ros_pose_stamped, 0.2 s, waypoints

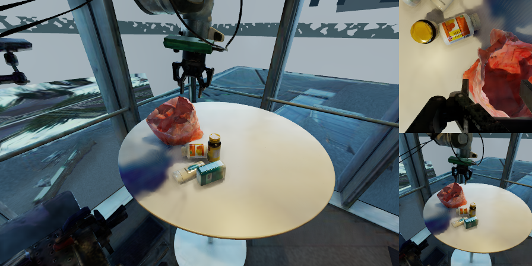R 630 62 235, -7 8 -99, -41 91 10, 65. Camera 230 -328 418, 64 56 -53, 66 -75 0
pose: {position: {x: 0.6303, y: 0.0623, z: 0.2354}, orientation: {x: 0.210, y: -0.976, z: -0.048, w: 0.024}}
gripper: {position: 0.0649}

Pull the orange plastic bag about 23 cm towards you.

pose: {position: {x: 0.6308, y: 0.0630, z: 0.2329}, orientation: {x: 0.210, y: -0.976, z: -0.048, w: 0.024}}
gripper: {position: 0.0648}
